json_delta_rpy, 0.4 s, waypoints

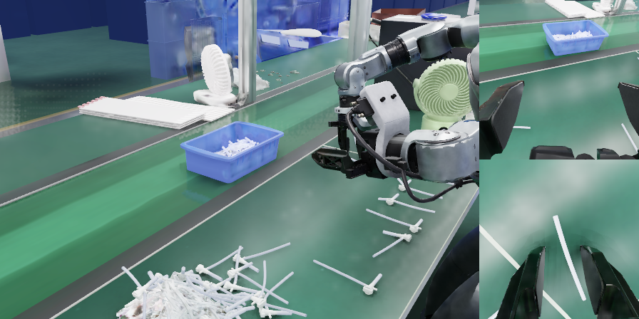R 285 -53 14, -18 11 -98, 59 81 -2, 29. L 157 285 163, 90 -35 -26, -35 -94 4, 82. Camera -124 890 420, 56 -73 -39, -79 -61 0

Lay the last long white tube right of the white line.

{"right": {"position": {"x": 0.0, "y": -0.4, "z": -3.3}, "rotation": {"roll": 0.2, "pitch": -0.2, "yaw": 0.1}, "grip": 0.00}, "left": {"position": {"x": 0.0, "y": 0.0, "z": 0.1}, "rotation": {"roll": 0.1, "pitch": 0.0, "yaw": 0.0}}}
